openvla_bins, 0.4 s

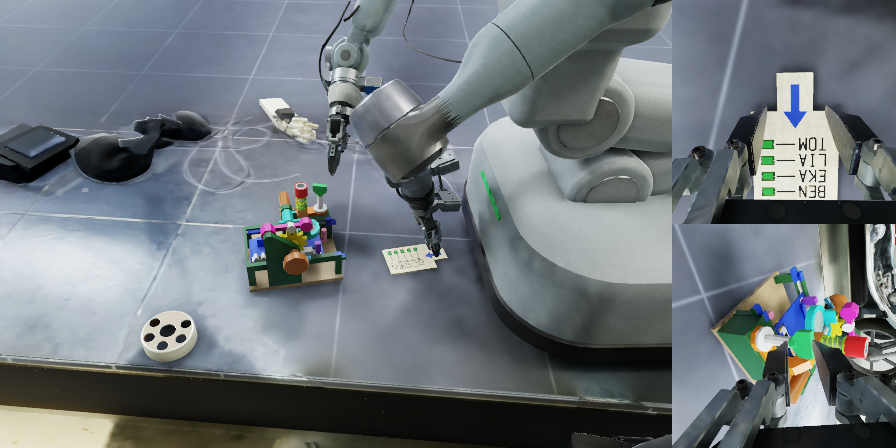R -9 -126 1233, -16 95 -25, -18 -28 -94, 21. L 223 52 1226, 29 68 67, 20 64 -74, 47. Camera 873, 0 -76 -65

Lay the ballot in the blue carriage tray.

128 128 128 128 128 128 51 132 135 135 128 128 127 118
